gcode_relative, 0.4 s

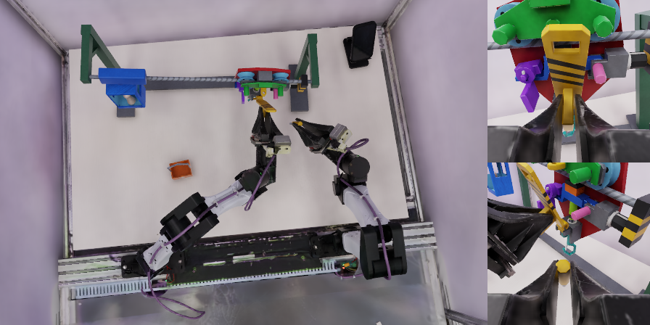R 348 -172 267, 67 70 26, 72 -69 1, 12. L 391 -79 279, 92 -11 37, -3 -98 -21, 10. Camera 40 21 1391, 19 -3 -98, -10 -99 1

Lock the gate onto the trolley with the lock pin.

T1 G91 G1 X0.0 Y0.0 Z0.0 A0.0 B0.0 C0.0 S0.0
T2 G91 G1 X2.7 Y3.0 Z-4.0 A-1.9 B0.6 C-1.5 S0.0
